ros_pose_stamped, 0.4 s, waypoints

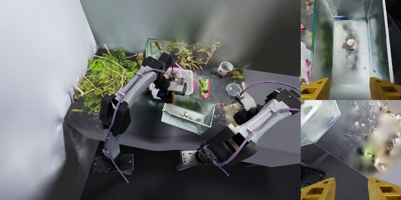R 139 -387 218, 26 9 -96, 35 -94 0, 32. L 266 -100 211, -26 -57 -78, -91 41 0, 41. Camera -104 45 891, 47 -3 -88, -7 -100 0
right_pose: {position: {x: 0.1389, y: -0.3870, z: 0.2181}, orientation: {x: -0.974, y: -0.176, z: -0.138, w: 0.023}}
right_gripper: {position: 0.0324}
left_pose: {position: {x: 0.2656, y: -0.0996, z: 0.2109}, orientation: {x: 0.512, y: -0.793, z: 0.180, w: 0.278}}
left_gripper: {position: 0.0414}

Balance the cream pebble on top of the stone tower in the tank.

finished: true
